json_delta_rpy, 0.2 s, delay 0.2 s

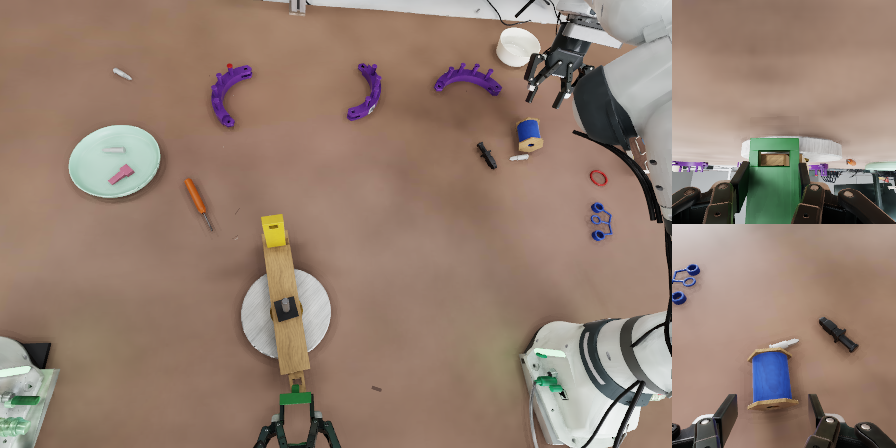R 578 -587 96, -58 13 -81, 21 98 0, 64. L -54 6 54, 88 2 -47, -3 100 -2, 44. Camera -3 7 706, 38 -11 -92, -4 -99 10

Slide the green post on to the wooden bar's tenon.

{"right": {"grip": 0.72}, "left": {"position": {"x": -19.9, "y": -11.4, "z": -3.0}, "rotation": {"roll": -0.8, "pitch": -0.3, "yaw": 0.7}, "grip": 0.05}}
